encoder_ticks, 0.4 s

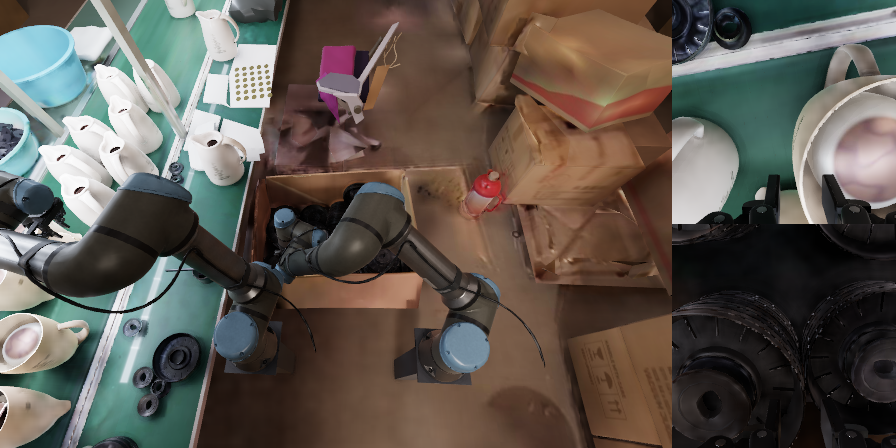R joints -26 -145 -92 -37 101 64, 357 238 -189, -18 0 -98, 0 -100 0, 30. L joints -14 -109 -84 -71 90 176, 281 891 227, 1 7 -100, -99 17 0, 31. Camera -120 22 1088, 47 3 -88, 5 -100 -1
1753,397,1000,1626,3192,2774,30,1893,808,1089,1236,3070,4049,31

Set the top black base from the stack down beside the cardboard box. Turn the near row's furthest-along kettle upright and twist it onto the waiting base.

1756,380,1002,1642,3193,2776,30,1892,795,1060,1278,3070,4048,31
